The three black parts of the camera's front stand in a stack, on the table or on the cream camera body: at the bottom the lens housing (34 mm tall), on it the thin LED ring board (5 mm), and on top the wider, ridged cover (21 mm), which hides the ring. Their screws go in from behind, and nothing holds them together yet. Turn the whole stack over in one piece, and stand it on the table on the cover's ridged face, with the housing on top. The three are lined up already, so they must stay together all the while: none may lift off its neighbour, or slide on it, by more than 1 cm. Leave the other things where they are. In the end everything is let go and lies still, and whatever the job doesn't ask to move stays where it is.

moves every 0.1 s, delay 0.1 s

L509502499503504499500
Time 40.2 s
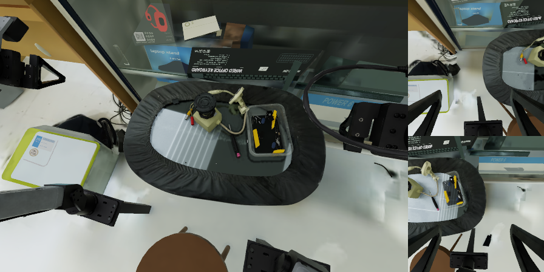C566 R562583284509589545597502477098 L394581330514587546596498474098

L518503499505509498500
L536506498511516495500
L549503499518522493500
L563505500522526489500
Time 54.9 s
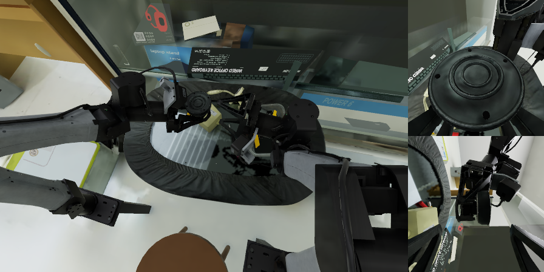C566 R495613315406500534501400502098 L484619320591538515517497402053

R472503515
R477503516500503499500
R482503516500504499500
R486502514500505499500
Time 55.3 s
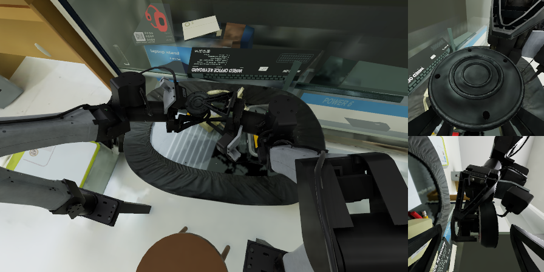C566 R485613318405501531500400503098 L484619320591538515517498401053

R487501514500505499500
R488502512500504499500
R491502511500504499500
R494502510500504499500
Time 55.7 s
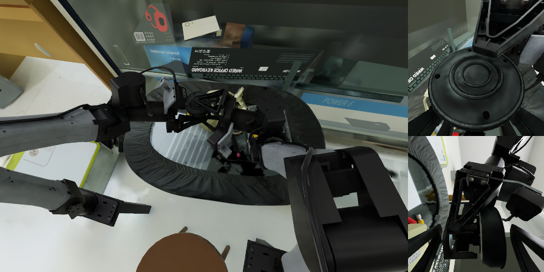C566 R481613320405501532500400503098 L484619320591538515517498401053

R495502509501504499500
R495501509501503499500
R494501509501503499500
R494501508501503499500
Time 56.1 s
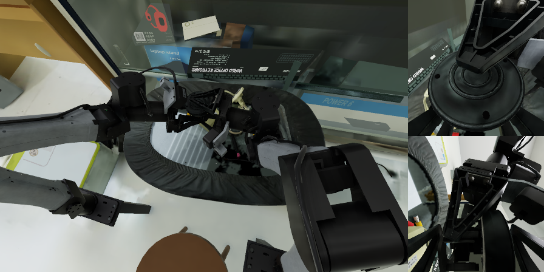C566 R479614321405501533500400503098 L484619320591538515517498401053

R497501507501503499460
R499501506501503499460
R501501506501503499460
R502500506501503499460
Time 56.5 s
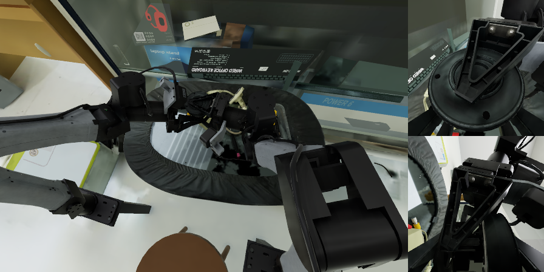C566 R477614322406501533500400503061 L484619320591538515517498401053

R502500506501503499460
R502500506501503499460
R502500506501503499460
R502500506501503499490
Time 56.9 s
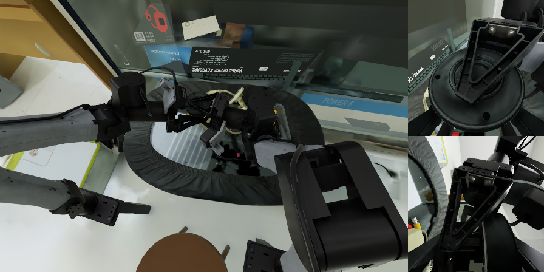C566 R477614322405501533500400503060 L483619320591538515517498401053

R502500506501503499490
R502500506
R502500505
R502500505
R502500505
R502499505
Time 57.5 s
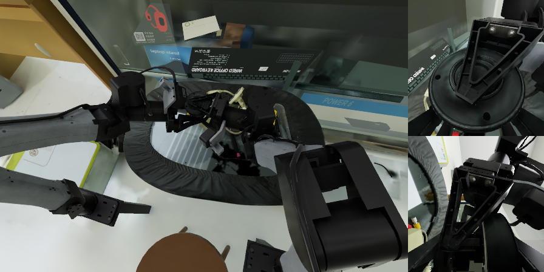C566 R477614322405502533499400503060 L483619320591538515517498401053

R502500505
R503500505
R502500504
R502500504
R503500504
R503500504
R501500502500501500490 L500500500500500500540
R500500500 L500500500500500500540
L500500500500500500539
R500499499 L500500500500500500509
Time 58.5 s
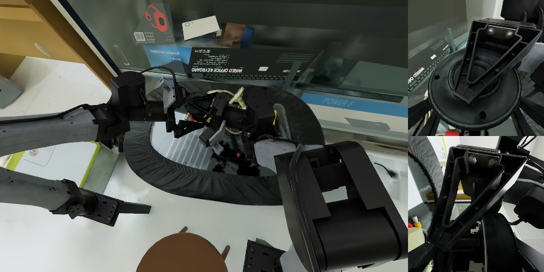C566 R477614322406502534499400504060 L483619320591538515517498401094

R499498498 L492502498499500501500
R499498497 L484504496
R499498497 L475500494499500505500
R499498497 L466499493498500508500
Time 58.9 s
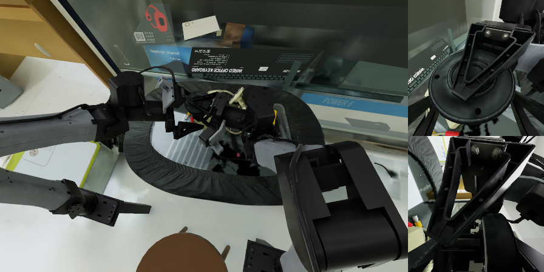C566 R478615323406502535499400504060 L481618320591538515517498401097

R499498497494498503490 L468494495498499512500
R499498497487498506490 L473493497498499516500
R499498497469498512490 L481496496497500518500
R499497497455499518490 L484500496497499518500
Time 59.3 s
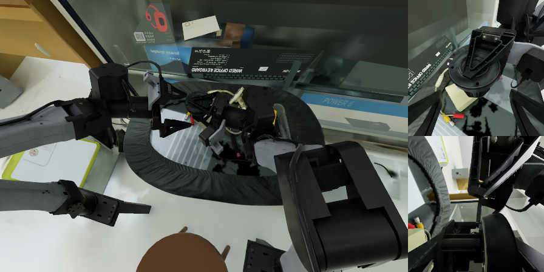C566 R478615323406503535502401514060 L475611320588545515516501401097

R499496497443499522490 L485509494496499516500
R499496497435499525490 L486515494495498514500
R499496497431499527490 L489518494495499511500
R499495497429499527490 L492517495496499508500
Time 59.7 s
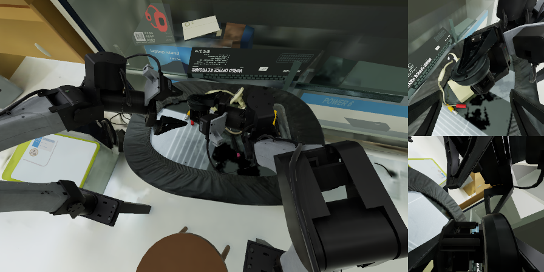C566 R478615323406502535522427565060 L472611319582555514517500401097

R499495497428499528490 L494514497497499505500
R499495497428499528490 L496511499498499504500
R499495497428499528490 L496510499499499504500
R499495497428499528490 L496510499499499504500
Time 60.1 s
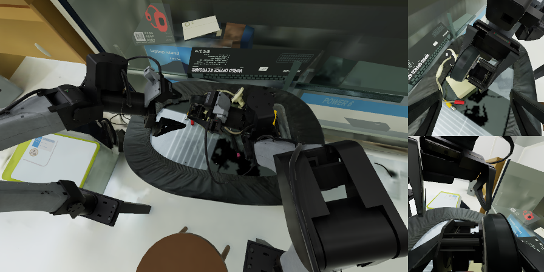C566 R477615322406502535534493594060 L472612318582556513516499401097

R499495497429498528490 L496510499499499504500
R499494497429498528490 L496510499499499503500
R499494496429498529490 L497509499499499503500
R499493497429498529490 L497509499498499503500
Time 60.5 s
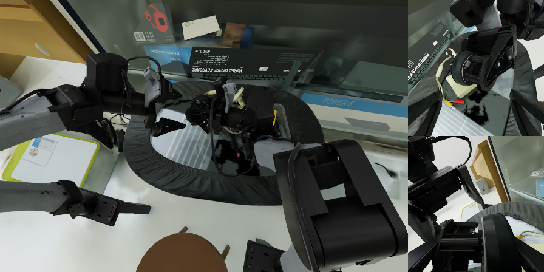C566 R477616322406502535528563572060 L472612318581557513516499401097

R499492497433498527490 L497509499498499503500
R499493496436498526490 L497509499498499503500
R499492496451498521490 L497508499499499503500
R499492496464498516490 L498508500
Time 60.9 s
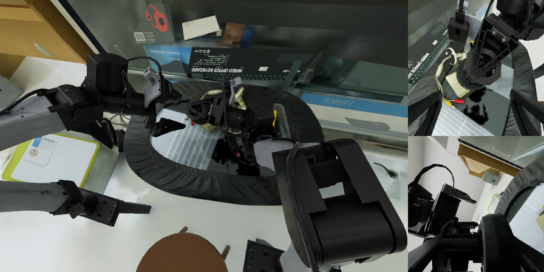C566 R477615322406501535508598518060 L471612318581557513517499401097

R499493496479498510490 L498507499
R499493496490498506490 L498507499
R499493496497498504490 L499506499
R499493496500498502490 L499506499
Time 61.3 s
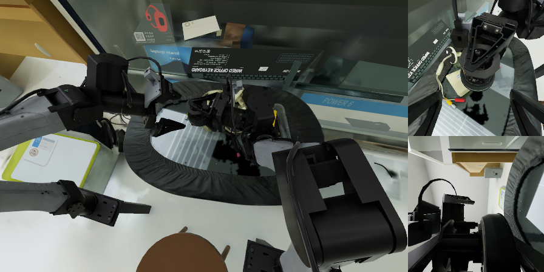C566 R477615322406501535501600498060 L471613319580558513517499402097

R499493496502498502490 L499506499
R499494496503498501490 L499506499
R499494496503498501490 L499506499
R499493496503498501490 L499506499
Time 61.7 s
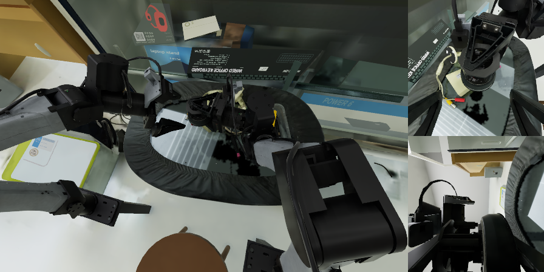C566 R477615322406501535500600497060 L471613319580558514517499402097

R499494496503498501490 L499505499
R499494496503498501490 L499505499
R499493496503498501490 L500505499
R499494496503498501490 L500504499
R499494496503498501490 L500504499
R499494496503498501490 L500504499
R499493496503498501490 L500504499
R499494496503498501490 L500504499
R499494496503498501490 L499504499
R499494496504498501490 L499504499
R499494496504498501490 L499503499
R499494496503498501490 L499503500
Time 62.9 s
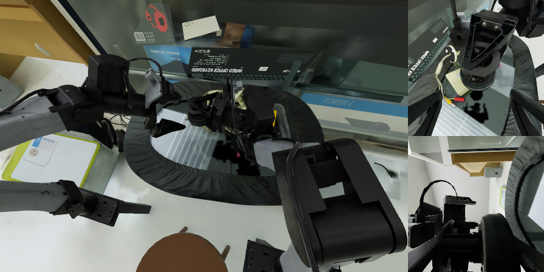C566 R477615322406501535500600497060 L471614318580559513517499402097

R499494496503498501490 L499503500
R499495496503498501490 L499503500
R499495496503498501490 L499502500
R499495496503498501490 L499502500
R499495496503498501490 L499502500
R499495496503498501490 L499502500
R500495496503498501490 L499502500
R499495496503498501490
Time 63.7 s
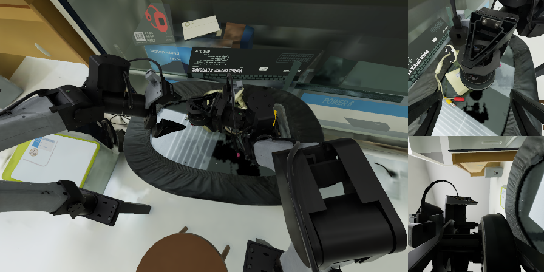C566 R477615322406501535500600497060 L471614318579559513517499402097

R499495496503498501490
R499496496503498501490
R499496496503498500490
R500498498502499500490 L506502501
R500500500500500500490 L512505501
L521505503
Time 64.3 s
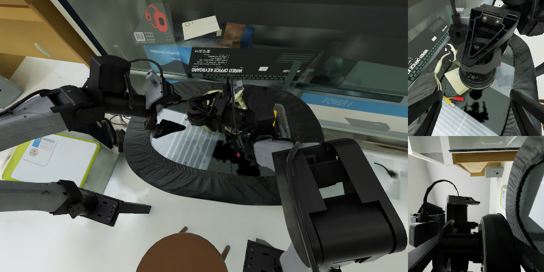C566 R477614322406500535499600497060 L471616318579561512517498401097

L529500505503499497500
L533495508504498496500
L536488512505498494500
L533483514505497494500
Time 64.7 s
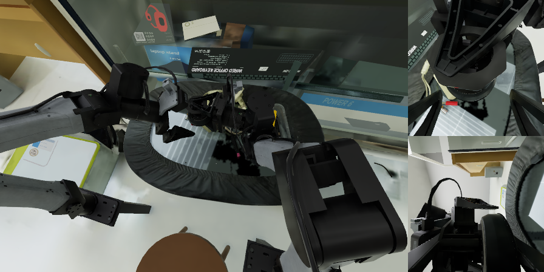C566 R477615322406501535500600497060 L478622317577563510515497401097

L529482514504497494500
L517484510503498495500
L508487507502498496500
L504488505502498496500
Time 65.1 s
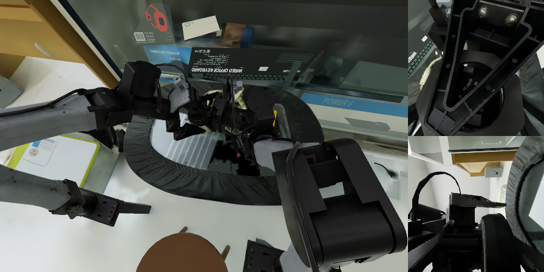C566 R477615322406501535500600497060 L483622318578562511516498401097

L504488505502498496500
L504488505502498497500
L504488505502498497500
L503488505501499497500
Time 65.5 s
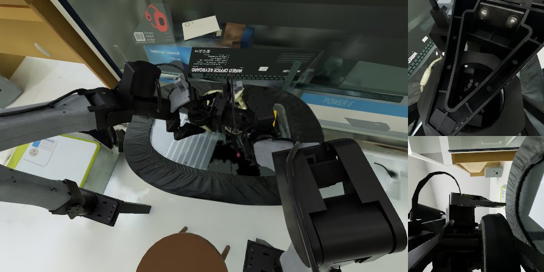C566 R477615322406501535499600497060 L483622319578562511516498401097

L504488504501499497500
L504488504501499497500
L504488503501499497500
L504488504501499497500
L504488504501499497500
L504488503501499497500
L504488503501499497500
L504488503501499497500
L506482505502499495500
L508476506504498494500
L507476506504499494500
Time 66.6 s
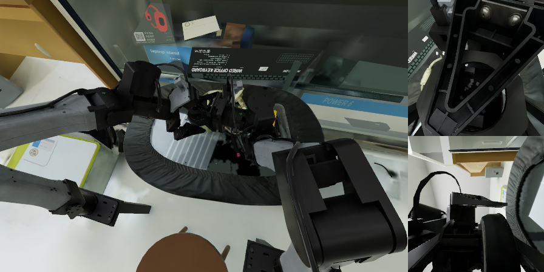C566 R477614322406500535499600497060 L483622319578562511516498401097

L507477507504499494500
L505484504503499496500
L503492502501499498500
L502492503
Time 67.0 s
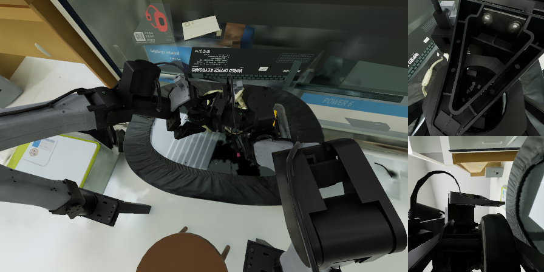C566 R477614322406500535499600497060 L484621319578561512517498401097

L502491503
L502491502
L503491502
L502491503
L502491503
L502491503
L503491502
L503491502
L502491503
L502492503
L502491503
L503492502
L504486503503500496500
L505481505504499495500
L505481505504499495500
L505481505504499495500
L503487503503500497500
L502493502501500498500
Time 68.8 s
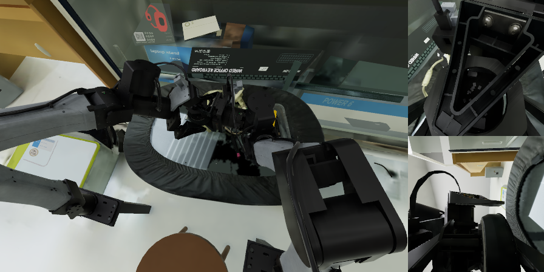C566 R477614322406500535499600497060 L484621319578561512517498401097

L502493502
L502492502
L502492501
L502492501
L502493501
L502492501
L502492501
L503492501
L503492501
L503492501
L502492501
L502492501
L502492501
L505484501503500496500
L507476502505500494500
L506477502505500494500
L505478503504500495500
L502489501502500497500
L499499500500500500500
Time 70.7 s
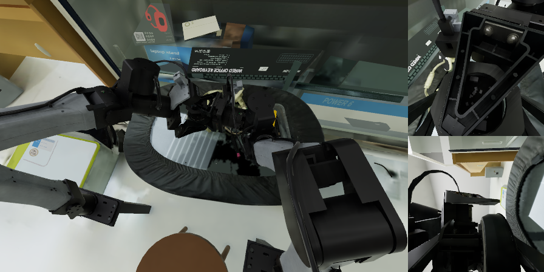C566 R477614322406500535499600497060 L485619320579559513517499401097

hold
hold
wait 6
L499500500500500500460
L500500500500500500460
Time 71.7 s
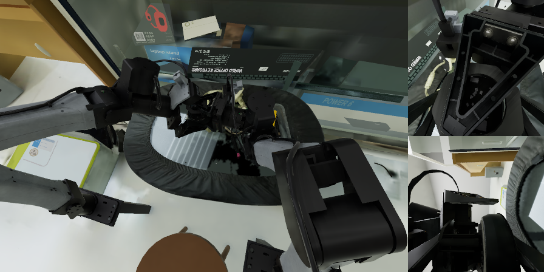C566 R477614322406500535499600497060 L485619320579560513517499401080

L500500500500500500460
L500500501500500500460
L500500501500500500460
L500500500500500500460
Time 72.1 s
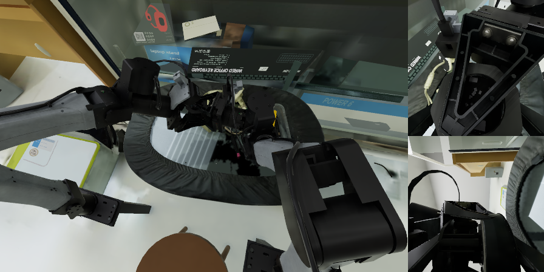C566 R477614322406500535499600497060 L485619320579560513517499401063

R500500500500500500540
R500500500500500500540
R500500500500500500533
hold
